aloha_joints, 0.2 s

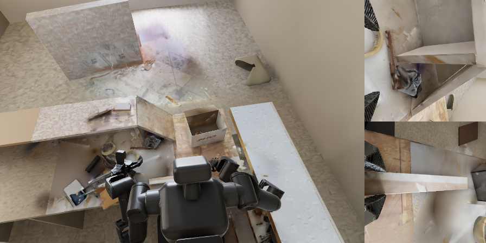R joints 3 -44 36 -133 6 38 53, 235 -15 19, -2 70 -71, 100 2 -1, 38. L joints 20 11 30 -153 -6 73 -49, 381 332 155, 79 -22 -58, -26 -97 1, 95. Camera -184 34 1356, 55 -3 -84, -9 -100 -3
[0.355, 0.195, 0.516, -2.673, -0.109, 1.269, -0.854, 1.00, 0.055, -0.767, 0.631, -2.324, 0.098, 0.662, 0.927, 0.40]

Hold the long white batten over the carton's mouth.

[0.355, 0.195, 0.516, -2.673, -0.109, 1.269, -0.854, 0.96, 0.000, -0.783, 0.569, -2.423, 0.056, 0.770, 1.002, 0.00]
